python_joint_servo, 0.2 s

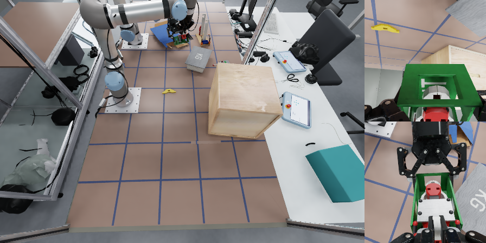R joints 102 -84 82 -83 -70 -97, 462 -51 359, -15 33 -93, 94 33 -3, 11. L joints -91 -90 -135 -12 36 -130, 440 9 254, 30 -82 -49, 94 35 -2, 80. Camera 421 -1124 993, 3 49 -87, 100 -3 2
right.servo_j([1.779, -1.471, 1.429, -1.456, -1.229, -1.692])
right.gripper.move(0.011)
left.servo_j([-1.592, -1.579, -2.349, -0.207, 0.627, -2.276])
left.gripper.move(0.080)

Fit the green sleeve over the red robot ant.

right.servo_j([1.791, -1.470, 1.440, -1.474, -1.230, -1.680])
right.gripper.move(0.000)
left.gripper.move(0.039)
